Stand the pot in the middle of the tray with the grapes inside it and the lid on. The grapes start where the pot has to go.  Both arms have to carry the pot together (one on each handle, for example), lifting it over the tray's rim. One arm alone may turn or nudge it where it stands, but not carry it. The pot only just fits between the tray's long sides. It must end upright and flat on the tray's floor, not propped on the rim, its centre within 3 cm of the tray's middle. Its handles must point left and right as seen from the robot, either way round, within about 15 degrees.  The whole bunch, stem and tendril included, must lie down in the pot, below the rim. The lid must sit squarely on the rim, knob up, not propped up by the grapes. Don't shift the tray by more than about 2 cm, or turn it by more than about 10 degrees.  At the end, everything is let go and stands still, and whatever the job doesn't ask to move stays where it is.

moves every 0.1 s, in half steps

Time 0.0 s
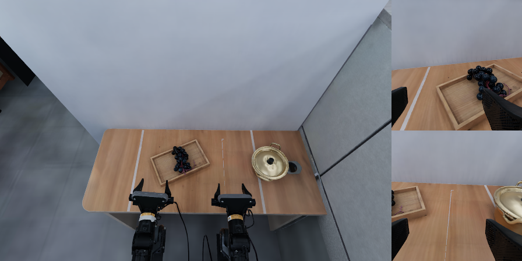C556 R532707321502532595600497498092 L455703324502526597599512495092

R501498513490500501500 L501498513490500501500
R501498524483500501500 L501498527480500501500
R503490543470500502500 L502490544470500502500
R503478557467500502500 L503476560466500501500
R512476565465504503500 L508476568462500499500
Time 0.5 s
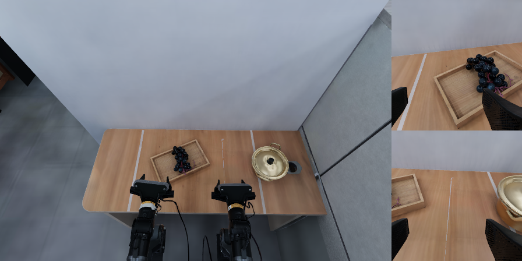C556 R532708327502550586600498499092 L455704331502546589599511492092

R519480565462506503500 L514482569460500499500
R542488557462514506493 L526498563458498498500
R560496547463522509493 L537510556453496498500
R574500537466528511490 L544518549453494498500
R579500533468530512493 L550520548452494497500
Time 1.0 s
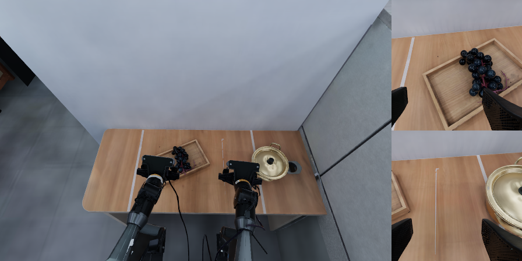C556 R542706337509571570599502485081 L461704343501572570599508490092

R556500521478520507500 L537514532468496498500
R559500520480522508493 L539516531466496497500
R568502521476526511493 L545520533462494496500
R583498527472534513490 L557520540454494493500
R588500527469536511494 L562522541451496494500
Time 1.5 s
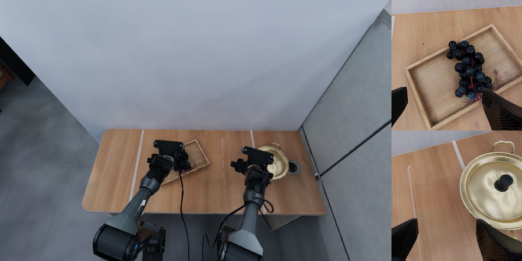C556 R553707342514581556595505469069 L468708350500587550600505492092

R590500527469536511491 L556520535456498494500
R585502523470534509493 L547518527464498496500
R563502513478526507500 L532512514476500496500
R554502509481522507493 L520506506487500498500
R549502509482520505493 L512502501494502498500
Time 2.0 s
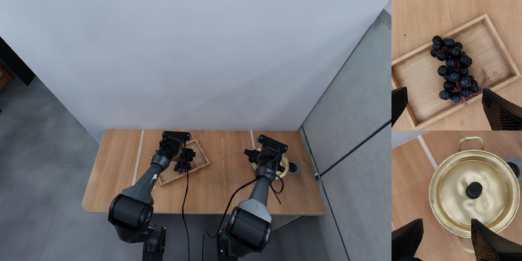C556 R567707347518591538587504450057 L475712356501596529600501494092

R547500509483518503500 L508500498
R542500509486516503500 L507500500
R534500503489512502500 L507500500
R529502503491512503500 L507500500
R528500502492510502500 L504500501
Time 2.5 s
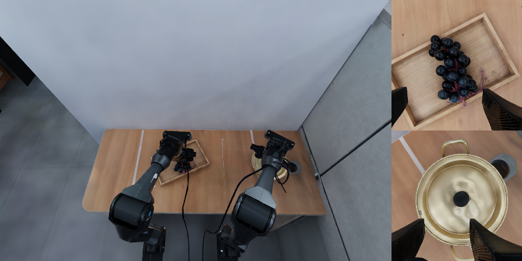C556 R574707349518594528581502442054 L476712356502596528600500494092

R525500502492510502500
R525500502492508502500
R525500502492508502500
R522500500493508500500
R516500498496506499500
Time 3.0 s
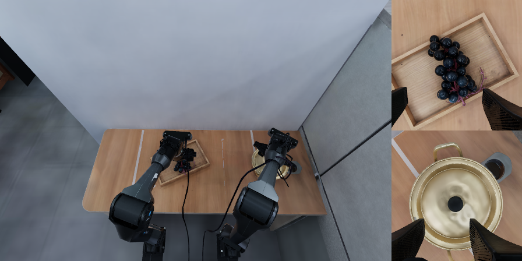C556 R577707350518596524579501438054 L476712356502596528600500493092

R511500498
R509500497
R509500497
R509500497
R508500498
R506500499
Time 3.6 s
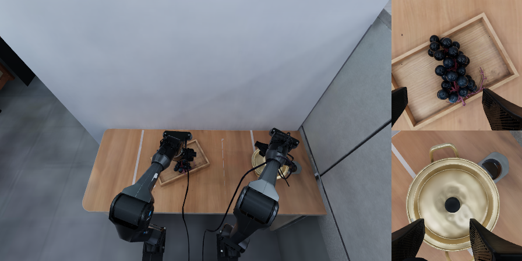C556 R578707350518596523578500437054 L476712356502596528600500493092

hold
hold
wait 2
R504512505 L503514507497496501500
R509524508 L506530516493494500500
R512534511 L509554526490490501500
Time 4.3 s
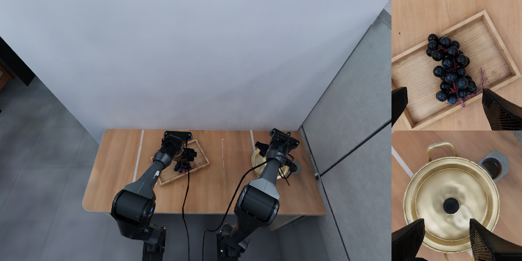C556 R579709350518596521577499437054 L477715357501597525600501494092

R514540514 L509570533488486499500
R513540513 L510568535491486499500
R509536511 L509562530497490498500
R507530507 L503552524501494498500
R506524506 L502544518504496498500
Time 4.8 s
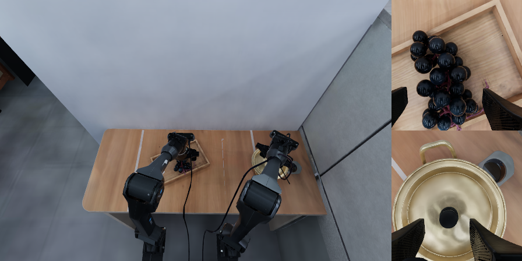C556 R581715353518596522577500436054 L479728361499598519600501499092

R504522505 L499540512
R502518504 L496534507
R502518504 L494528506
R502516504 L494524506
R501516503 L495522504
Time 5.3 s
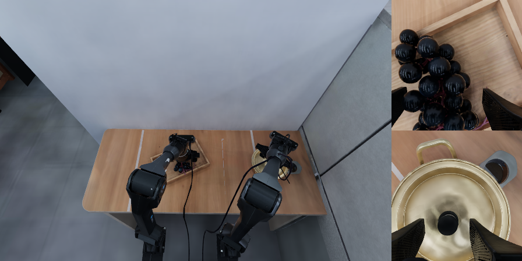C556 R582718353518596522577500436054 L480733362500598519600500499092

R501516503 L493522503
R501516503 L493522503
R502514501 L493518503
R500512500 L494514501
R500510500 L493510500
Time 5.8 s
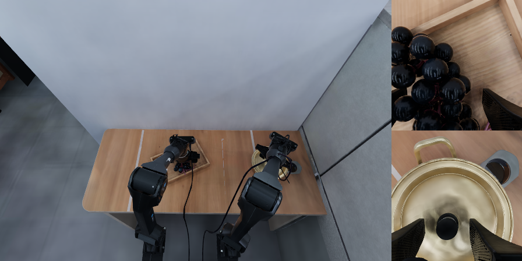C556 R582719354518596522577500436054 L480736362500598519600500500092

R499508502500498500494 L493508500502496501494
R500506500500498500494 L492506502502496501494
R500506500500498500488 L492506502502498501488
R500504500501498498488 L492504502502498501488
R499504502501498498488 L492504502502500501488
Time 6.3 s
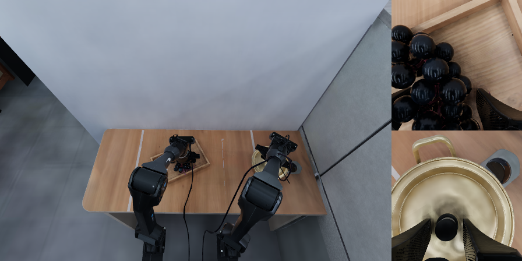C556 R583720354518596522577500436036 L480737362500598519600500501075

R499502502500498500488 L494504501502500501488
R499500502500500500488 L494502501502500501488
R497500501500500500488 L497502501502498501488
R497500501500500500488 L497500501500498500488
R498500499500500500488 L498500499500500500488
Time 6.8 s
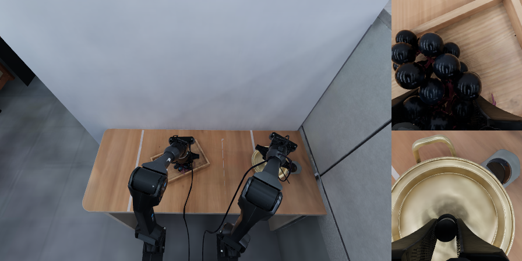C556 R583720354518596522577500436023 L479737363499598520600500501054

R500500500500500500494 L498500499500500500488
R500500500500500500494 L500500500500500500488
R497500501500500500494 L500500500500500500488
R499500502500500500504 L500500500500500500488
R500500500 L501500498500500500488
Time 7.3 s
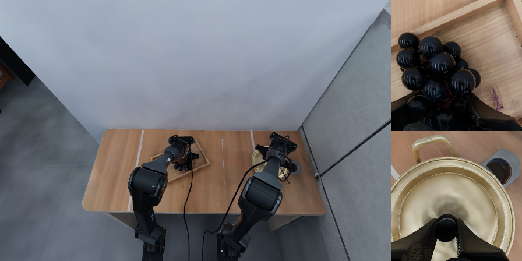C556 R583720354518596522577500436023 L479737363499598520600501501045

L501500498500500500494
L501502498498500499488
L501502498498500499494
L501502498498500499494
L501502498500500500494
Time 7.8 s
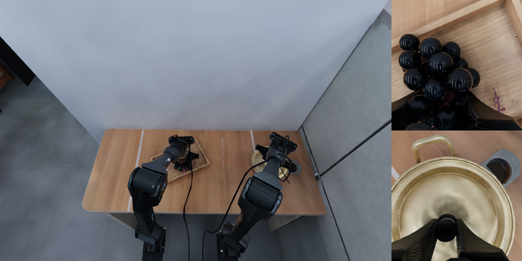C556 R583720354518596522577500436023 L479737363499598520600501501044

L501502498500500500504
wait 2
R500486500 L500484500
R500472500 L500468500
R508438498 L514430497503506499500
R517404499 L529394500506512499500
R541414496 L542382502508516498504
R562440491 L552388501511520498504
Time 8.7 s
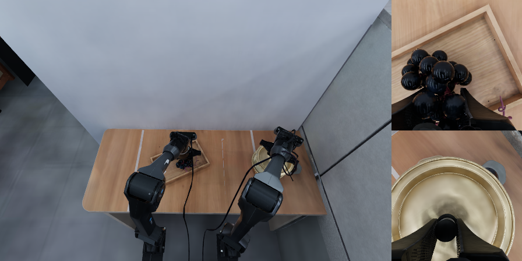C556 R587710354519596521577498437023 L482725363500598521600501495037

R574468487 L558400500514522497504
R552486491 L540428498509516497504
R552492494 L550438497508516498500
R561494495 L563442496510518499504
R577492493 L580438496513520499500
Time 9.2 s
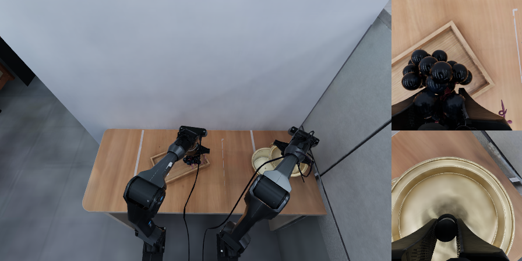C556 R600708352519596521577498436023 L493714362504597526598500482034

R554492495 L557450497511514498500
R554492495 L558464500510512499500
R559492494 L566476498510512499500
R574490494 L582480499510514499500
R555490493 L562482501510510499500
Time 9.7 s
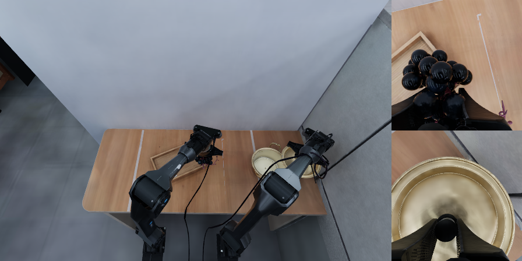C556 R614708350519596521577499436023 L507711360508595529596501472034

R555490493506500499500 L565482503510510499500
R559490494509498494500 L572480504511512498500
R573490496511498491500 L589480504514514497500
R559490498511500491500 L567480504511510498500
R579484493513502480500 L569480505512510496500
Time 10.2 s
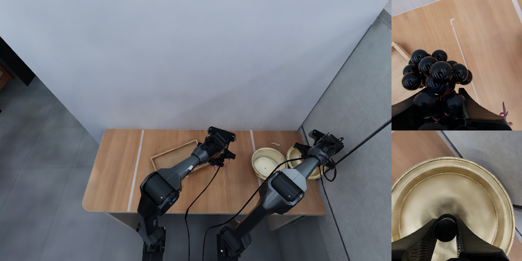C556 R619710350515596523579503438023 L521712359510595531593502464034

R604478488517506471500 L576478505512512496500
R627474486519508464500 L590478505515514496500
R625472485517510463500 L569478505512512496500
R629466483519512457500 L570478503512512496500
R638460477519514453500 L576478505512512496500
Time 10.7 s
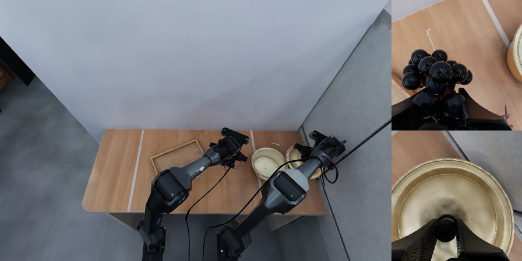C556 R619713351511596527580508441023 L534713359513593534590504456034

R636458476519516453500 L559476506512508496500
R635454474517516453500 L535476502509504497500
R641454472517516449500 L542476502509506497500
R643452470517516449500 L536476507508504496500
R641452469516516451500 L528476504507504497500
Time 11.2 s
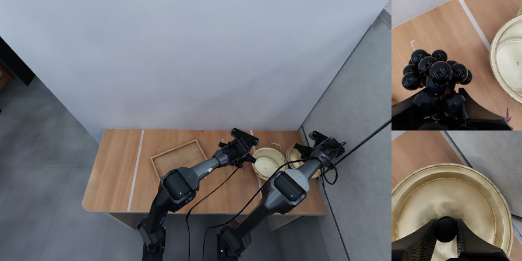C556 R620714353512595530581508441023 L543713359516592536587504452034

R638450467515518452500 L512478503
R634450464514518454500 L505476503
R633452463513518456500 L503476502
R629454461512518457500 L505476503
R628452463512518457500 L535480502507506497500
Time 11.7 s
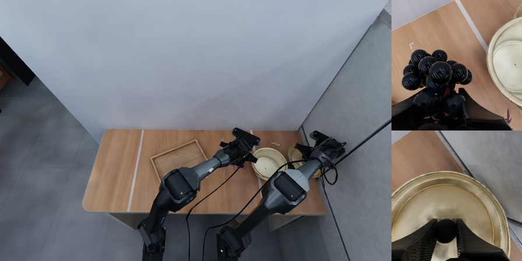C556 R622713353514594531581507442023 L544712359516592537587504451034

R628452463512518457500 L563486499508510498500
R628452463512518457500 L584496493508516498500
R628452463513518458500 L560502492506512502500
R628452463513518458500 L559504494506512502500
R628452463512518457500 L565502496506512502500
